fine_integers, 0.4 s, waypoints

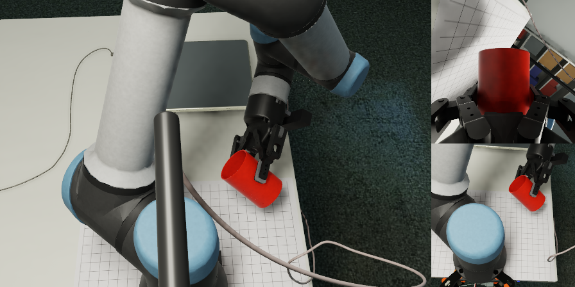R 186 -125 81, -91 29 -28, -40 -51 76, 64. Camera -338 -38 918, 58 -3 -81, -5 -100 0
18580,-12530,8108,18514,-13034,-16175,6363

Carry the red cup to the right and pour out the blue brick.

18494,-12441,6742,8961,-17846,-10554,2366
